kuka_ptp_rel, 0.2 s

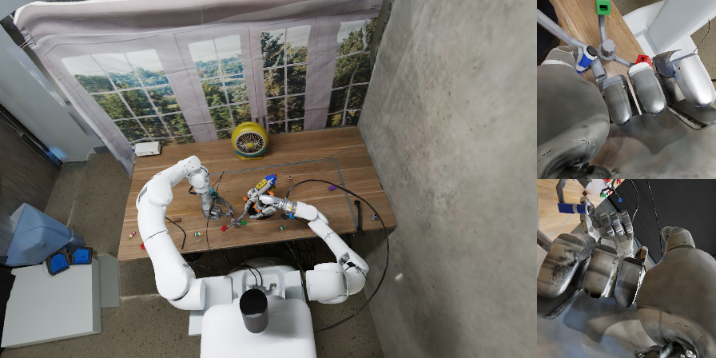R joints -44 -40 -34 -90 22 39 37, 400 28 232, -48 85 -24, -85 -51 -12, 29, tips -37 -146 238, -35 -184 238, -11 -149 138, 8 -150 135, 28 -154 126. L joints -52 28 144 -69 -163 68 26, 468 128 125, -17 -85 -50, -52 51 -68, 13, tips -50 156 230, -49 177 230, -27 152 133, -6 155 129, 17 164 122. Camera -182 -35 1406, 55 -3 -84, -7 -100 -1

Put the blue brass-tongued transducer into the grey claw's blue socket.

R: GRIP(31.9)
L: PTP_REL {A1 0.40, A2 -0.29, A3 -0.15, A4 0.85, A5 0.27, A6 0.41, A7 -0.28}
L: GRIP(0.0)
